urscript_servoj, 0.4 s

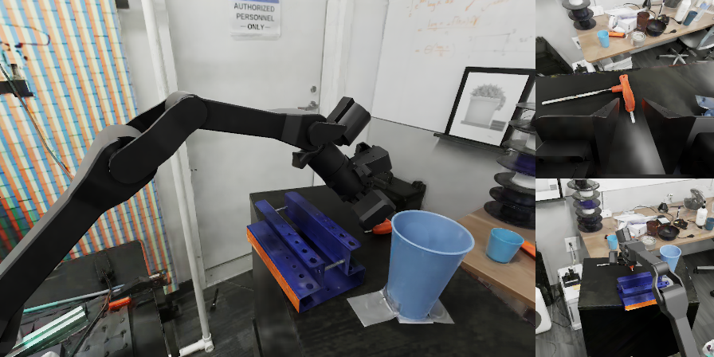R joints 4 139 123 -34 19 19, 622 -16 51, 63 -28 -72, -39 -92 2, 33. Camera 227 -304 337, 43 80 -43, 88 -48 -1
servoj([0.0633, 2.4238, 2.1519, -0.5950, 0.3262, 0.3391])
rq_move(158)

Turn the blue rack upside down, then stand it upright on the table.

servoj([0.0540, 2.1098, 1.8843, -0.6978, 0.2407, -0.0573])
rq_move(140)
